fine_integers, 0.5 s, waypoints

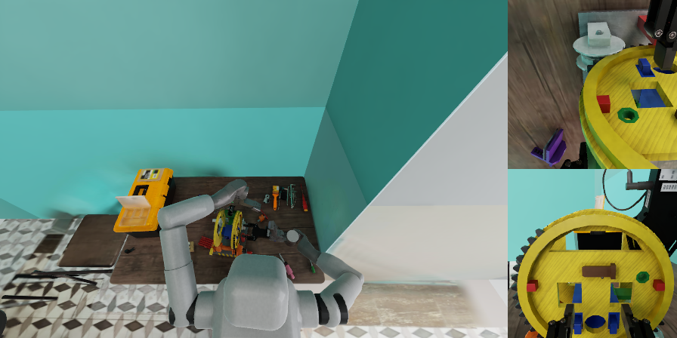R 366 61 156, 14 99 3, 99 -14 0, 52. L 466 150 183, 2 27 -96, -99 14 1, 18. Camera -48 -1 1192, 64 1 -77, 0 -100 -1
36599,6083,15649,-12847,-11142,-13274,5227,46579,14967,18278,-19220,22089,2840,1791

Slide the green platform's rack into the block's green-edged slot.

36601,6088,15618,-12890,-11193,-13237,5272,45207,15224,18162,-19249,22080,2715,0
